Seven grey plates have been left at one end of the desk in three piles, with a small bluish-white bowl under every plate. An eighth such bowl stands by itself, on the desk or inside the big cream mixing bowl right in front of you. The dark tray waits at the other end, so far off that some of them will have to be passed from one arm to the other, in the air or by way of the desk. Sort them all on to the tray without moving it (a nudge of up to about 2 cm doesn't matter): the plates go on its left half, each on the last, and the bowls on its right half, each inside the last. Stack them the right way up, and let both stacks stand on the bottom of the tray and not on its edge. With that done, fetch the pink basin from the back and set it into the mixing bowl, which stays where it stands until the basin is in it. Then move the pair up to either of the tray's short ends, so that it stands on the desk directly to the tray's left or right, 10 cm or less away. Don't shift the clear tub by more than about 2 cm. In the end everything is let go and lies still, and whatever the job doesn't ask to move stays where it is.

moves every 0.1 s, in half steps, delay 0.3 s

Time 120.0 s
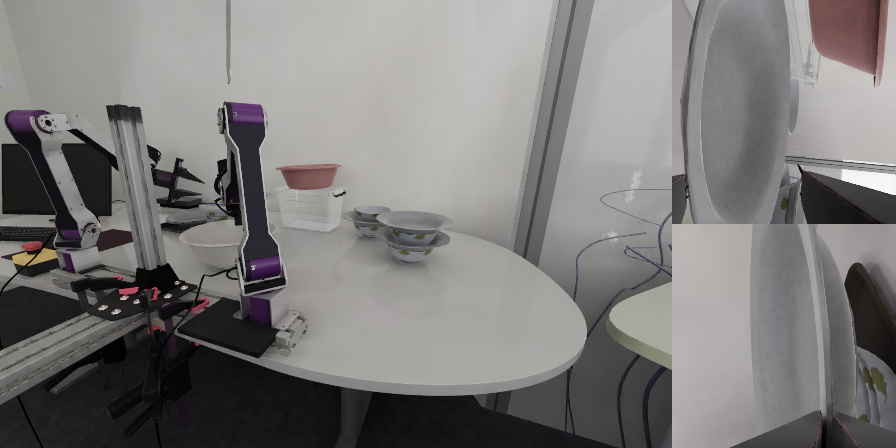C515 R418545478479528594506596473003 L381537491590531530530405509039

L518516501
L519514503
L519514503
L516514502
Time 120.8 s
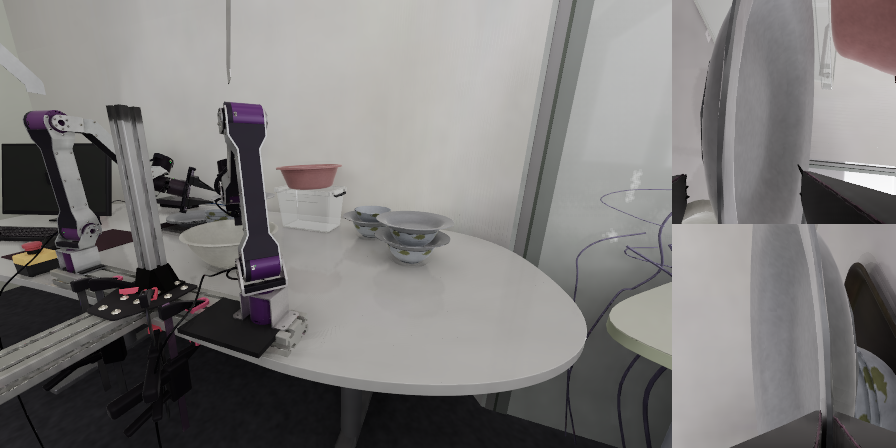C515 R418545478479528594506596473003 L389544494590531530529405509039

L506506500500500500461
L504502500500500500461
L504502498500500500475
L504502498500500500495
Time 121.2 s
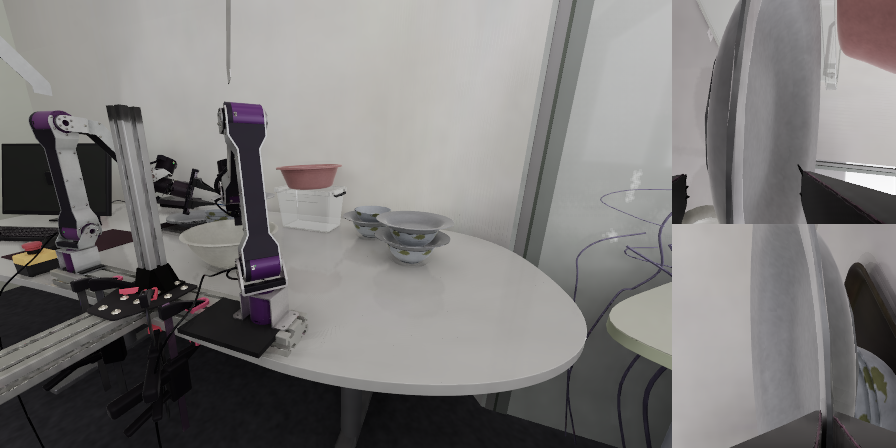C515 R418545478479528594506596473003 L391545494590531529530405509032

hold
hold
hold
hold
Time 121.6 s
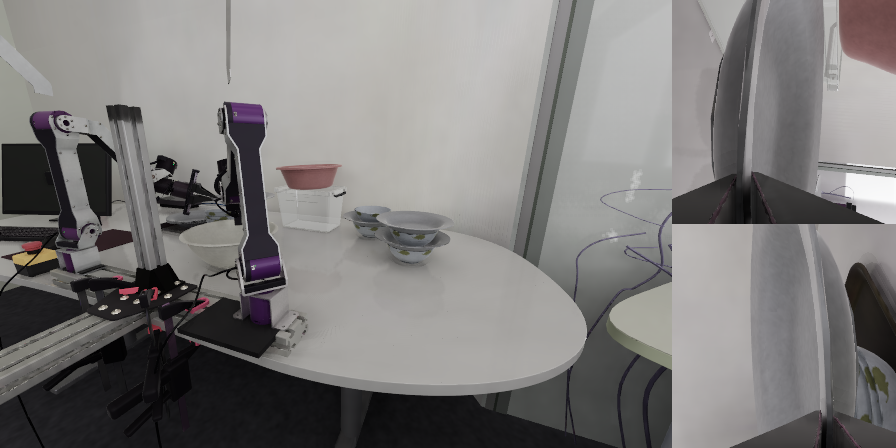C515 R418545478479527594506596473003 L391545494590531530530405509003

hold
hold
hold
R499502498499498498527
